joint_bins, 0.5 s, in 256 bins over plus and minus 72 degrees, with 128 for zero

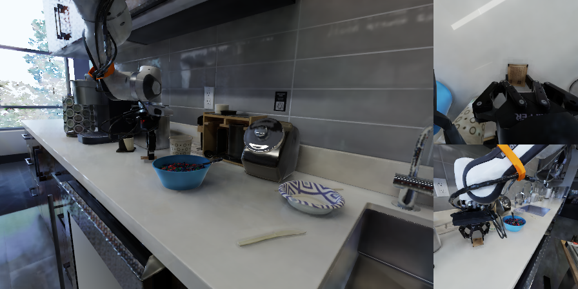R joints 0 29 17 -104 -11 131 62, 620 180 20, -3 1 -100, 64 77 -1, 51. Camera -4 -442 262, 87 45 -21, 46 -89 3

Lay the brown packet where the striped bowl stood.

128 128 128 128 128 128 128 185
